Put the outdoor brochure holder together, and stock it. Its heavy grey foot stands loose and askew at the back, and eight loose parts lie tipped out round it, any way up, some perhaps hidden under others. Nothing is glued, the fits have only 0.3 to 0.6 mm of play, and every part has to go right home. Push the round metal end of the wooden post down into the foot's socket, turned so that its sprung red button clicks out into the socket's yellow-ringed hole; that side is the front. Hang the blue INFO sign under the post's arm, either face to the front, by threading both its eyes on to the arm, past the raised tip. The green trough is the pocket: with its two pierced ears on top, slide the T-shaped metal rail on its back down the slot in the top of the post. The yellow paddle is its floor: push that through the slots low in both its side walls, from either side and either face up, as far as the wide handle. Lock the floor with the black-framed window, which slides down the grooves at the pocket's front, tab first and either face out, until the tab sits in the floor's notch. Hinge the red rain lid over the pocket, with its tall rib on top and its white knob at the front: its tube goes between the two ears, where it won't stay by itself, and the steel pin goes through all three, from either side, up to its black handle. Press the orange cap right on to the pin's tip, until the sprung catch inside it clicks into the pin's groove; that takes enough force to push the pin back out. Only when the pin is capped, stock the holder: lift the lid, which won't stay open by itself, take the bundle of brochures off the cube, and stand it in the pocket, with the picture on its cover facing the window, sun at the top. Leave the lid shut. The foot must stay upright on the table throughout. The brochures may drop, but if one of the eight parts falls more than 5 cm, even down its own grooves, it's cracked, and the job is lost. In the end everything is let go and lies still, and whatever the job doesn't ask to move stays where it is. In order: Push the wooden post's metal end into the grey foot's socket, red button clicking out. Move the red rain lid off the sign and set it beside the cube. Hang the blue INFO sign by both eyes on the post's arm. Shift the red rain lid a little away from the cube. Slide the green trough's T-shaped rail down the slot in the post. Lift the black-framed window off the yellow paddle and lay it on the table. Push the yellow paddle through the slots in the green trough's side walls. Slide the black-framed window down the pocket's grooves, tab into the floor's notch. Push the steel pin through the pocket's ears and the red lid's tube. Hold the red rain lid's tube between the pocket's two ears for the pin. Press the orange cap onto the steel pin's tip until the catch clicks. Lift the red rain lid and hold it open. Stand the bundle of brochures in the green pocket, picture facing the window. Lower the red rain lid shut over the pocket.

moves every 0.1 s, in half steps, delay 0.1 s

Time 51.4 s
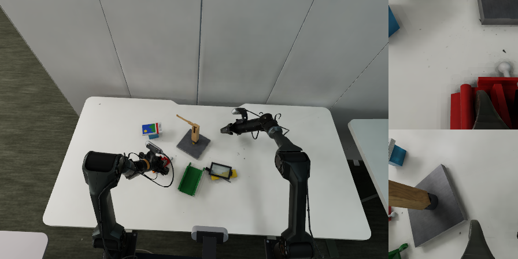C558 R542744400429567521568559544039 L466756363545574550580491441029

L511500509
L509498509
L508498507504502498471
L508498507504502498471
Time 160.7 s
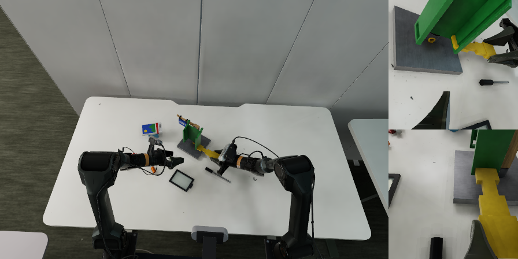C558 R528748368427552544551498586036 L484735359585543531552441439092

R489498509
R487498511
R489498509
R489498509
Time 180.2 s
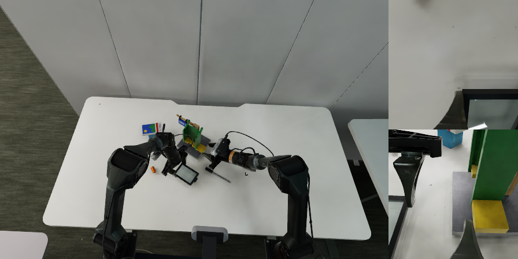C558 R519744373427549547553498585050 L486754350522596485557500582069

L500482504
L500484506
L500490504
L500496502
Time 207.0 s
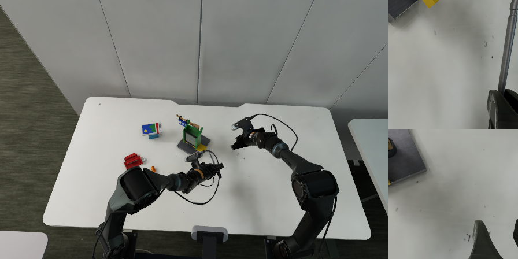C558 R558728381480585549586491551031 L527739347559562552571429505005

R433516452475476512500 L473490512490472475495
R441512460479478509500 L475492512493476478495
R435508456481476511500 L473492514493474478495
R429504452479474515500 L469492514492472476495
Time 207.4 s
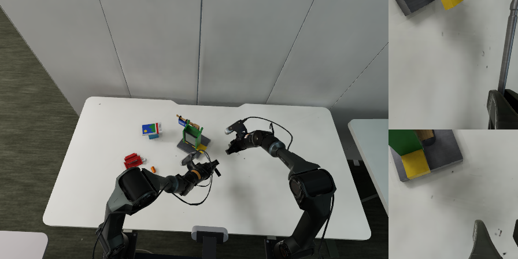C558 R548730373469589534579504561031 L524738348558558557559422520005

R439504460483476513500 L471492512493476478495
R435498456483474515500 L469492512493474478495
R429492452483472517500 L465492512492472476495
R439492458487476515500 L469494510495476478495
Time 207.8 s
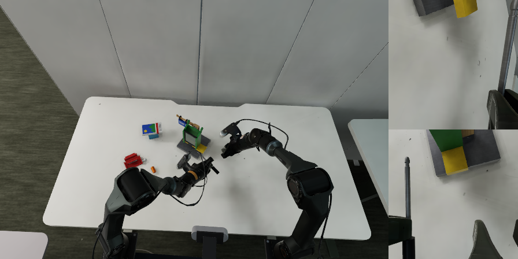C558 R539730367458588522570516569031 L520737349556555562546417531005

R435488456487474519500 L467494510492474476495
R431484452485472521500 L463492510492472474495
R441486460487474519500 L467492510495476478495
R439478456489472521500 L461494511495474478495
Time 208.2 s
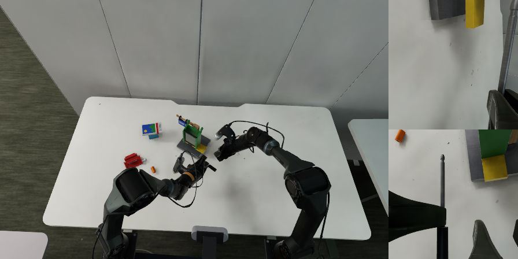C558 R529727361447584510559528576031 L516736350554552567531414541005

R437474456491472523500 L459494511494472476495
R445478461491476521500 L463494510495476480495
R452480465493478518500 L456496509494472476495
R458482469493482514500 L452496509494470474495
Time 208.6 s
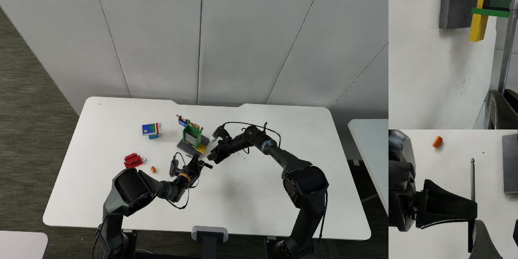C558 R521724356437578500545537581031 L512735351550549572515414548005

R468486476495486510500 L458496507497476480495
R479492483496490506500 L462498506497478482495
R487498489498494504500 L464498504497482484495
R490502493 L464498504497482484495
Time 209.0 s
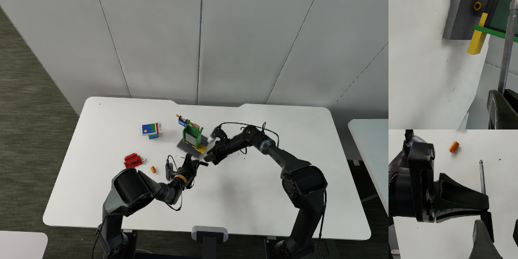C558 R517721353433574495539541583031 L507735351546546576500415552005

R492502493 L468500504499484486495
R492504493 L472498506499486490495
R494504492 L474500504499488490495
R496502494 L472502504499488492495
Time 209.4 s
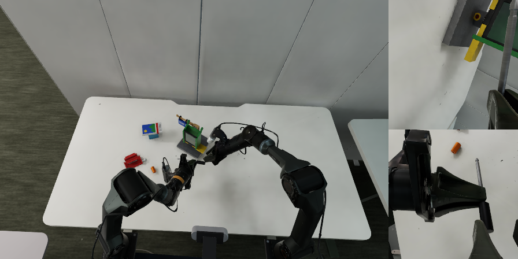C558 R517721353433574495538541583031 L504734352543545578489416554005

L472502502499486490495
L474502504500488494495
L480502503500492496495
L486502503
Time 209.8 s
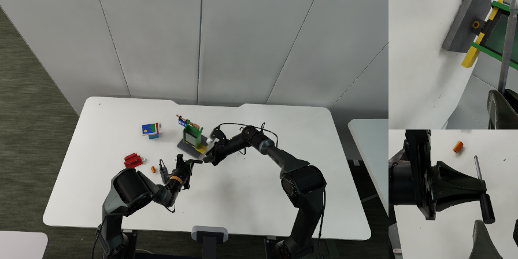C558 R516722352432573493537542583031 L501734352540544580481418554005

L488502501
L490502501
L490500501
L492500501
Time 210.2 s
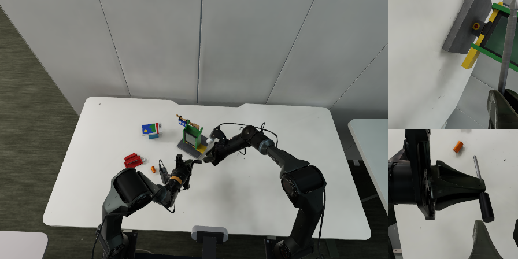C558 R516722352432573493537542583031 L501734352540544580480418554005

L494500500
hold
hold
hold
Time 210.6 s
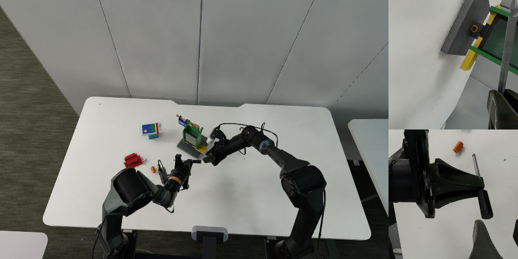C558 R516722352432573493537542583031 L500734352539543581480418554005

hold
R486514499
R476526498498498500500
R472532500
R476528504
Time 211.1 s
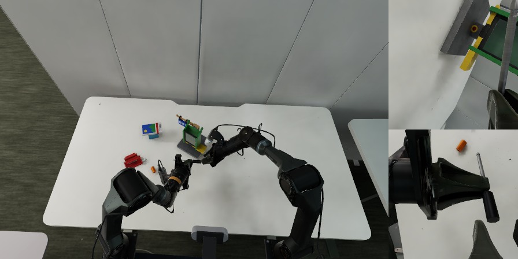C558 R514724351432573491536543583031 L500734352539543581480418553005

R480522507
R487514509
R491512509504502500500
R490512507
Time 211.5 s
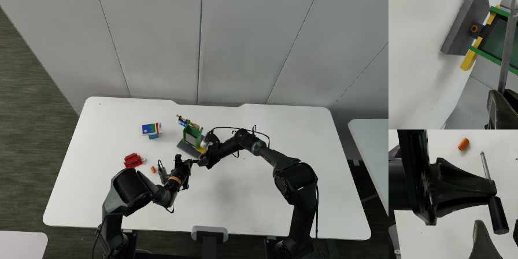C558 R510728350432573490535544583031 L500734352539543581480418554005

R490512507
R488514507
R490514507
R494510506
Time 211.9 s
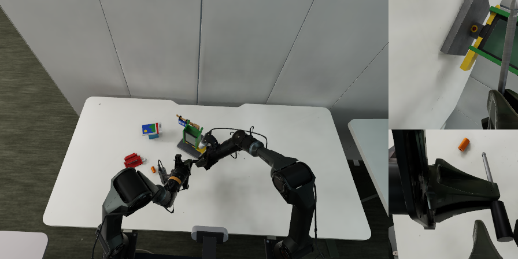C558 R508730350432573490535543583031 L500734352539543581480418554005

R497504508
R501502508502502500470
R501502508502502498470
R500500504502500500485
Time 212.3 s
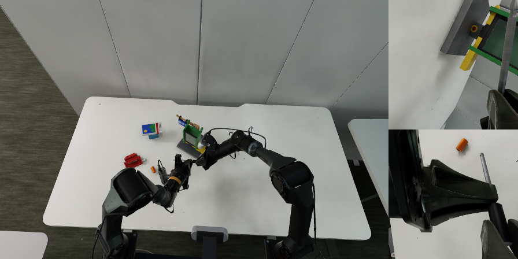C558 R508731351432573491535543583015 L499734352539543581480418553005

R500500500500500500487
R500500500500500500487
R500500502500500500487
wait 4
L500500500500500500514
L500502502500500500512
L500502500500500500508
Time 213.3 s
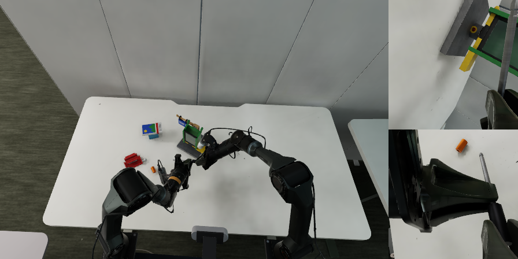C558 R508731351432573491535543583014 L499734352539543581480418553012

L502500500
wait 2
L495492484
L490486471
L490486471
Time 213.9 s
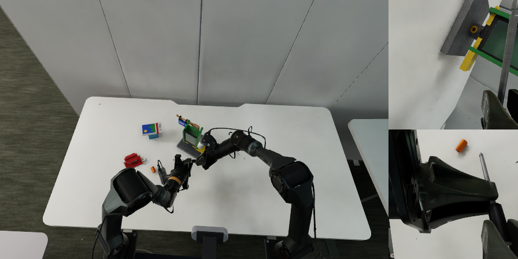C558 R508731351432573491535543583014 L499734352539543581480418553016

L486484471
L486484473
L486484475
L489486479
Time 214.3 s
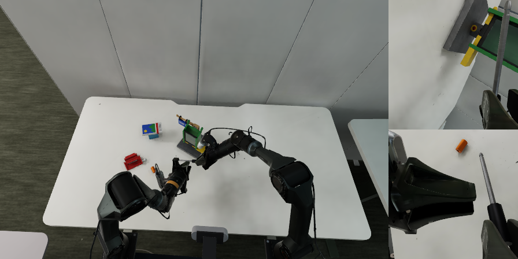C558 R508730351432573491535543583014 L497732347539544581479418554016

L491488481
L491488483
L491488483
L491488483
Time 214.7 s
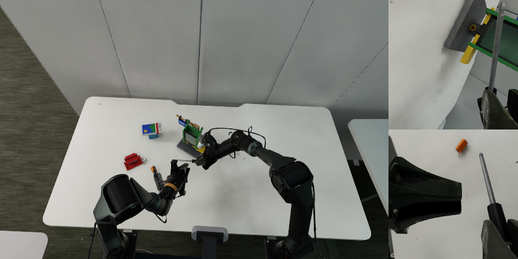C558 R508730351432573491535543583015 L496730344539544581479418554016

L493492484
L493494490
L496494494
L498494496
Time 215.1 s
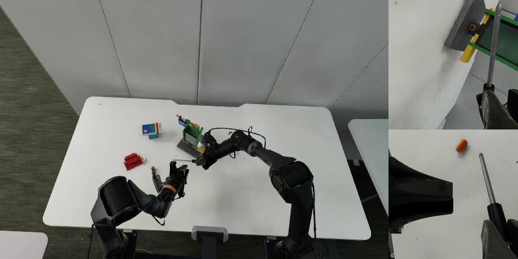C558 R508730351432573491535543583015 L495730342539543581479418554016

L498496496
L498496496
L498498498
hold
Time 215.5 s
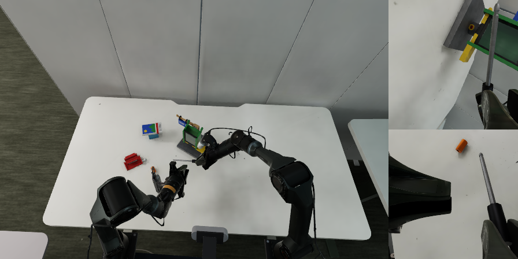C558 R508730351432573491535543583015 L495729342539543581480418553016

hold
hold
R518484505502502506490 L500504504501504508512
R535470512503502512490 L501510510499508516512
R555458521507506520490 L501516514499512522506
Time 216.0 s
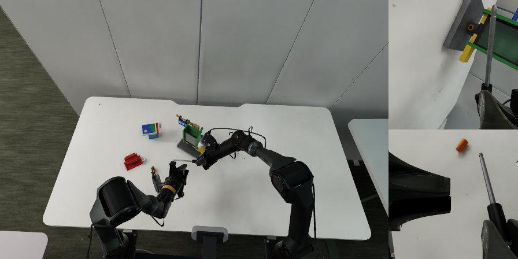C558 R509730351432573491535543583015 L494729342539544581482417553024

R566446528512510525490 L505520518498514526500
R566444530512510527490 L509520517498516528500
R568448532514514527490 L507522518498518530500
R570454534514518527490 L505524518498520532500
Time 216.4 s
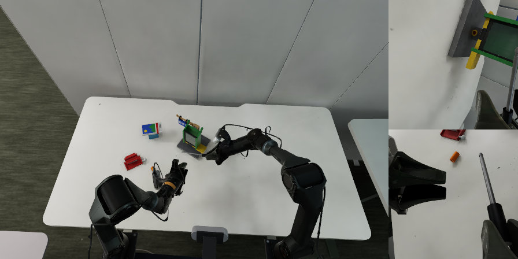C558 R520724356423564498535544583015 L494732345537549579498416554027

R562462530514520525490 L505522516498518528500
R562468532511524523490 L503524518498520532500
R566472536510530523490 L501528520496522534500
R552478527509524519490 L501526516496518528500
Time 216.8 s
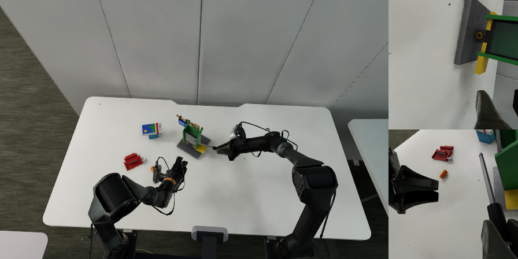C558 R531720362416553512540545580015 L493734347537555575517417553027

R540484524507522514490 L499528516496522530500
R533490522505520512490 L497528518496526534500
R523492515503514508490 L493530522497530540500
R517492511502510506490 L491530523497532542500
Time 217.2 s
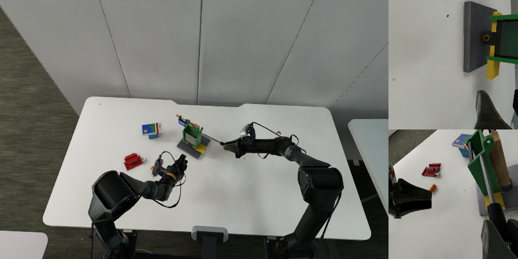C558 R538719365415547523546547575015 L492737350535562570537422550027

R508494505502506504490 L487530523497532542500
R504494502 L485530521497534540500
R502496500 L481528521496534538500
R502496500 L481526521496536538500
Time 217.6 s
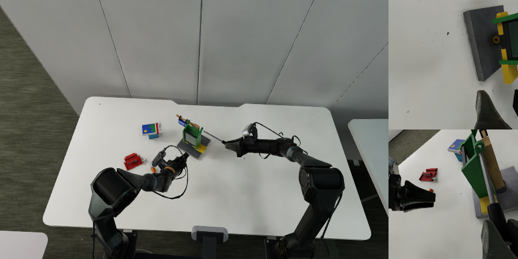C558 R539719366415545526548548574015 L489740354533569564561433542027

R502496500 L477524519496536538500
R502494502 L475524520494536538500
R502494500 L471524520494538538500
R500494500 L469522518494538536500
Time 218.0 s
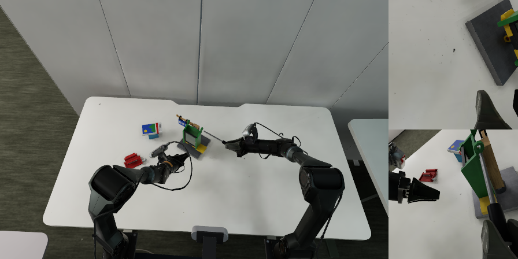C558 R540719366415545526548548574015 L486742357530575558578445530027

L465522516494538536500
L463520516494538534500
L461520517492540535500
L459518515492540535500
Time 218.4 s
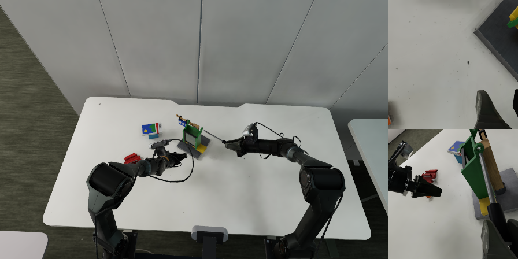C558 R540718367415545527548547574015 L479744360526582550593464510027

L453518513492540533500
L451516511492540533500
L449514511490540531500
L448514509490538529500
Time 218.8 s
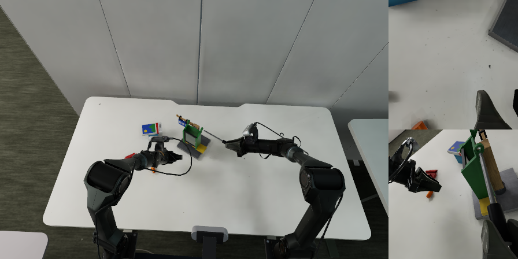C558 R540718367415545527548547574015 L472745363521588543598482488027

L444512508488540529500
L440512506488540529500
L438510504486542529500
L436510502486542529500
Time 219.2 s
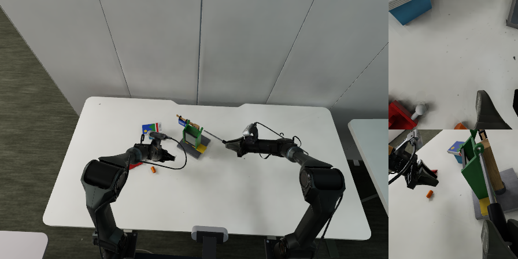C558 R540718367415545527548547574015 L463746365517592535594495467027

L432508498486542527500
L430506496484542527500
L428504495484542525500
L427504493481542523500
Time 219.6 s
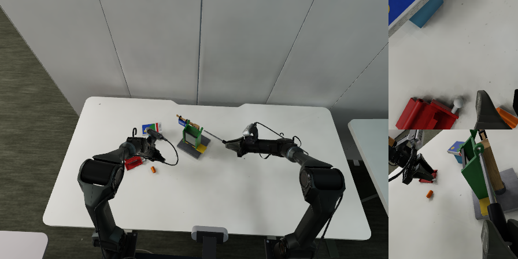C558 R540718367415545527548547574015 L453745366511596526584505446027

L423502489479542523500
L423500485479540521500
L445502487483528515500
L451502487485524513500
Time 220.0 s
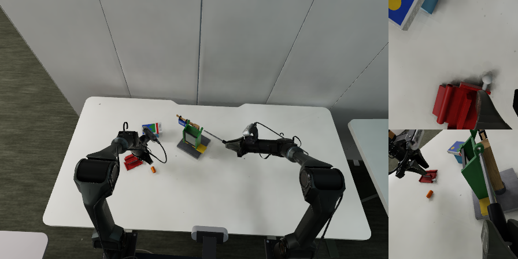C558 R540718367415545527548547574015 L442744365504599517568509427027

L453502487485520511500
L455502487485520511500
L459502489487516509500
L471504490488510507500
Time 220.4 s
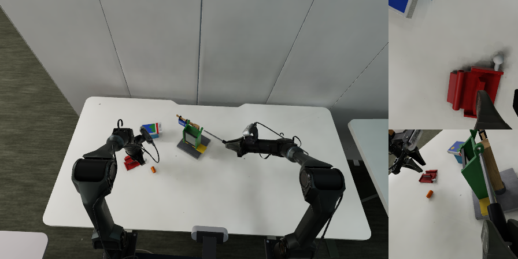C558 R540718367415545527548547574015 L436743365501599512559509420027

L475504490490508505500
L475504492490508505500
L475502492490508505500
L475502492490508505500
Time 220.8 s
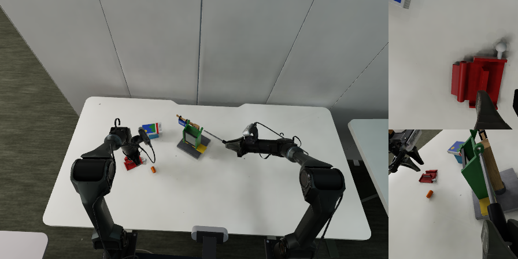C558 R540718367415545527548547574015 L433743364500600509553508415027

L477502491490506505500
L479504491490504505500
L481504491490504503500
L486506493492502503500
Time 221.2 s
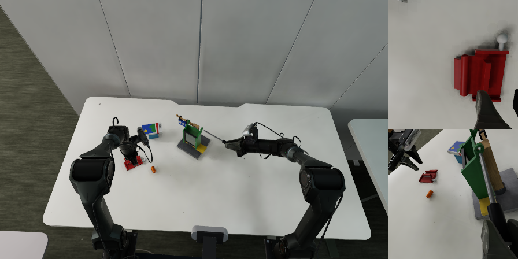C558 R540718367415545527548547574015 L430742363498600507549507413027

L488506493492500503500
L490506495494498502500
L492506495494498502500
L492506495494498500500
L492506495494498500500
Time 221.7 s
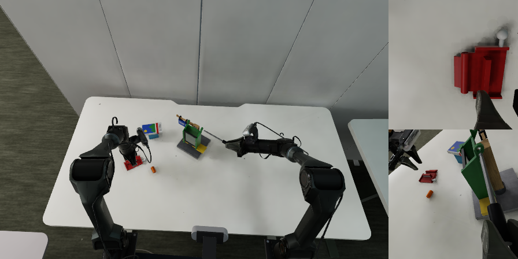C558 R540718367415545527548547574015 L430742363498600506548507412027

L494504496
L496502498
hold
hold
